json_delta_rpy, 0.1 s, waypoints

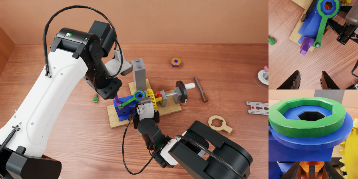R 367 40 75, 92 29 -26, 30 -95 -1, 24. L 329 130 246, 9 -11 -99, -67 -74 3, 26. Camera 54 8 754, 49 8 -87, 5 -100 -6

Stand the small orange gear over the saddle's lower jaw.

{"right": {"position": {"x": 0.9, "y": 0.6, "z": -0.2}, "rotation": {"roll": -0.2, "pitch": -0.1, "yaw": 0.1}, "grip": 0.00}, "left": {"position": {"x": 0.2, "y": -0.2, "z": 0.4}, "rotation": {"roll": 0.3, "pitch": -0.2, "yaw": -0.4}, "grip": 0.29}}
